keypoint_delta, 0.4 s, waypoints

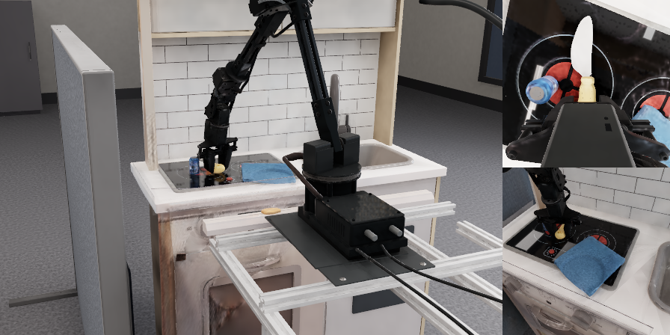R -74 370 1183, -11 98 15, 77 -1 63, 25. Camera 454, 0 30 95, 100 0 0

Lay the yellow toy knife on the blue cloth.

R501460497514500507491500488
